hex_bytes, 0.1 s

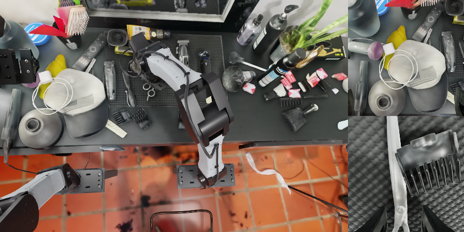R 20 797 313, 10 99 9, 81 -3 -59, 35. L -313 493 223, -4 87 49, 100 2 5, 98. Camera 814, 11 97 22, 99 -11 0

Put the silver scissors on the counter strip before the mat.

8057EC7FE828802806FFF800800800800800800000
